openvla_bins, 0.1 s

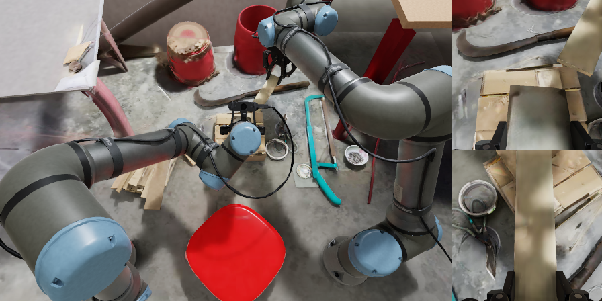R 183 -272 1046, -18 71 68, -86 -45 23, 43. L 57 -81 964, 3 -19 98, 100 1 -3, 65. Camera 999, -1 -46 -89

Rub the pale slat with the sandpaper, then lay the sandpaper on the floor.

128 128 128 128 128 128 9 129 126 124 132 132 137 73
